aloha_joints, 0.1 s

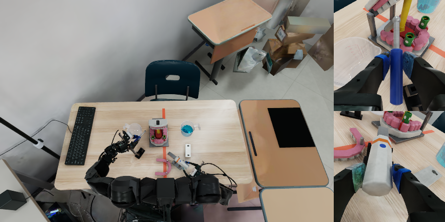R joints 1 31 -58 38 11 -1 67, 202 -118 56, 66 74 -16, 75 -61 26, 32. L joints -28 -47 58 57 -35 -34 -22, 352 156 125, 58 -70 -41, -77 -64 1, 16. Camera -113 7 1295, 49 -2 -87, -2 -100 1
[-0.494, -0.826, 1.021, 1.002, -0.607, -0.590, -0.382, 0.17, 0.025, 0.548, -1.009, 0.663, 0.198, -0.019, 1.175, 0.35]

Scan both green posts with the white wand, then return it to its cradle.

[-0.494, -0.822, 1.023, 0.988, -0.599, -0.593, -0.395, 0.00, 0.022, 0.549, -1.009, 0.666, 0.199, -0.020, 1.174, 0.00]
